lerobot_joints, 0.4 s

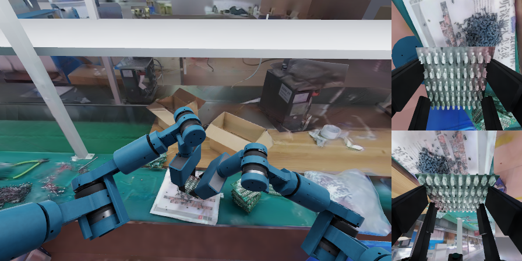R joints 143 -93 28 96 42 -87 15, 454 -11 155, 25 47 -85, -89 46 -1, 69. L joints -136 -112 150 -73 -32 112 -133, 475 30 151, 1 0 -100, 88 -47 0, 70. Torso joints 259. Base. Camera 61 0 746, 77 0 -64, -1 -100 0
{"right_j1.pos": 143.3, "right_j2.pos": -93.4, "right_j3.pos": 28.1, "right_j4.pos": 96.0, "right_j5.pos": 41.9, "right_j6.pos": -87.2, "right_j7.pos": 15.4, "right_grip.pos": 96, "left_j1.pos": -136.2, "left_j2.pos": -112.1, "left_j3.pos": 150.3, "left_j4.pos": -72.8, "left_j5.pos": -31.9, "left_j6.pos": 111.7, "left_j7.pos": -133.1, "left_grip.pos": 97, "t1.pos": 259.1, "forward.pos": 0.0, "left.pos": 0.0, "turn_left.pos": 0.0}

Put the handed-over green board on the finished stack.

{"right_j1.pos": 143.3, "right_j2.pos": -93.4, "right_j3.pos": 28.1, "right_j4.pos": 96.0, "right_j5.pos": 41.9, "right_j6.pos": -87.2, "right_j7.pos": 15.3, "right_grip.pos": 63, "left_j1.pos": -136.2, "left_j2.pos": -112.1, "left_j3.pos": 150.3, "left_j4.pos": -72.8, "left_j5.pos": -32.0, "left_j6.pos": 111.7, "left_j7.pos": -133.0, "left_grip.pos": 100, "t1.pos": 259.1, "forward.pos": 0.0, "left.pos": 0.0, "turn_left.pos": 0.0}
